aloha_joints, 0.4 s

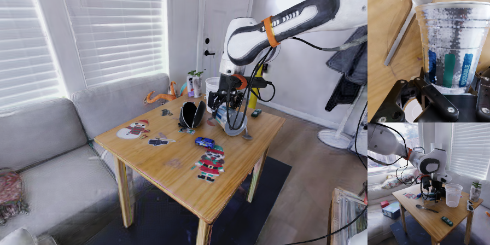R joints -6 6 -5 -115 9 121 19, 569 -89 37, 3 12 -99, 57 82 12, 73. Camera 314 556 410, 48 -71 -51, -82 -57 1
[-0.110, 0.104, -0.095, -2.011, 0.158, 2.119, 0.331, 0.83]

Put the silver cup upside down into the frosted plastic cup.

[-0.098, -0.230, -0.018, -2.203, -0.237, 2.287, 0.798, 0.38]
